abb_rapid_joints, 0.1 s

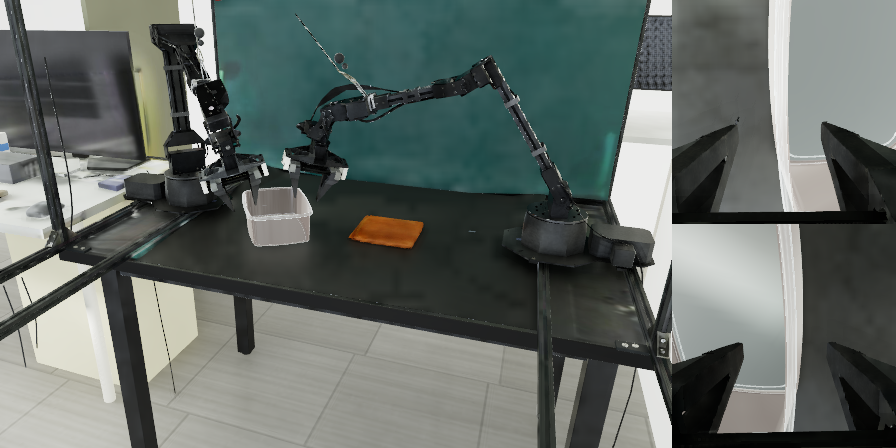R joints 4 34 -19 -3 58 63, -25 109 91, 2 30 -95, 53 -82 -24, 46. L joints -40 -7 42 18 62 -173, -119 232 83, 26 -10 -96, 53 -82 23, 46. Camera -1180 -363 522, 87 30 -38, 33 -95 0
T_ROB_R: MoveAbsJ [3.8,33.7,-19.4,-2.9,58.4,62.9], vmax, fine, tool0;
T_ROB_R: g_MoveTo 46.4;
T_ROB_L: MoveAbsJ [-39.9,-7.1,42.0,17.6,62.3,-172.9], vmax, fine, tool0;
T_ROB_L: g_MoveTo 46.4;

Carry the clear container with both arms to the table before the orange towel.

T_ROB_R: MoveAbsJ [3.7,36.3,-19.6,-2.5,57.2,62.8], vmax, fine, tool0;
T_ROB_R: g_MoveTo 45.6;
T_ROB_L: MoveAbsJ [-38.9,-5.7,44.0,18.2,60.0,-173.2], vmax, fine, tool0;
T_ROB_L: g_MoveTo 45.8;
